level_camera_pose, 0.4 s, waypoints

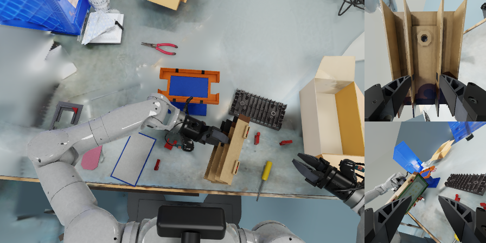R 363 774 122, -72 27 64, 62 66 43, 60. L 142 816 189, 89 32 -32, -30 95 11, 59. Camera 1038, 0 95 31, 100 0 0
R591694280428527564562566543060 L536704297589532468470595511059

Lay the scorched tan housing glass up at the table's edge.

R577691279416490553516589542060 L537689295591477464522597493019
